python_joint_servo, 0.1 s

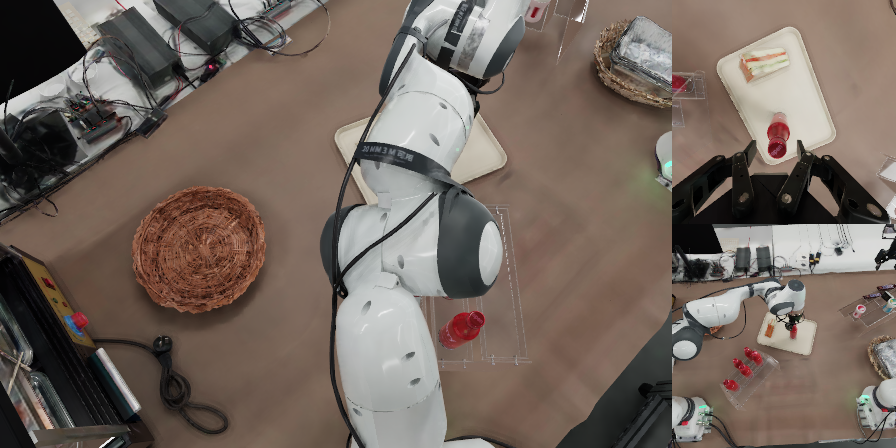R joints -26 50 -45 -71 35 108 -119, 432 -611 180, 0 0 -100, 74 -67 0, 64. Camera 147 10 1018, 28 -26 -92, -66 -75 0
arm.servo_j([-0.448, 0.871, -0.794, -1.232, 0.612, 1.888, -2.078])
arm.gripper.move(0.064)

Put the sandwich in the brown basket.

arm.servo_j([-0.446, 0.871, -0.797, -1.225, 0.606, 1.882, -2.075])
arm.gripper.move(0.066)
